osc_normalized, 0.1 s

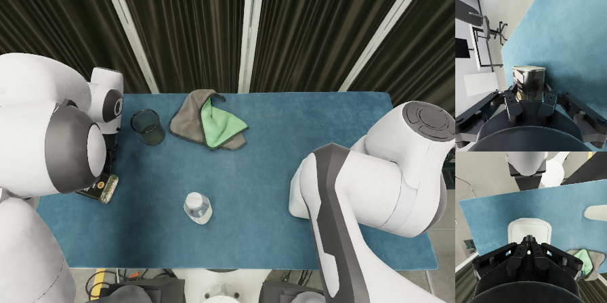R 304 -272 234, -1 1 -100, 13 99 0, 1. L 382 392 45, -71 21 -67, 64 -18 -74, 61. Camera 124 -21 869, 39 1 -92, 3 -100 0

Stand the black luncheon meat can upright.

[0.000, 0.000, 0.000, 0.000, 0.000, 0.000, 1.00, 0.000, 0.000, 0.000, 0.000, 0.000, 0.000, 0.49]
